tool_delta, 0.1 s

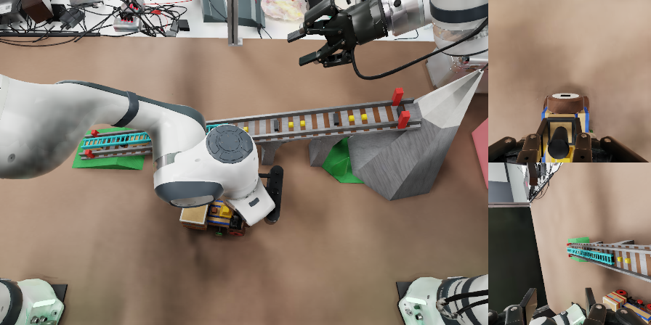R 124 433 483, -84 55 6, 53 83 -14, 58. L 11 725 224, 7 100 1, -14 2 -99, 31. Camera 847, 2 89 45, 100 -3 0

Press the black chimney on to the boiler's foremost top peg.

R500500500500500500499 L494503494498500501469
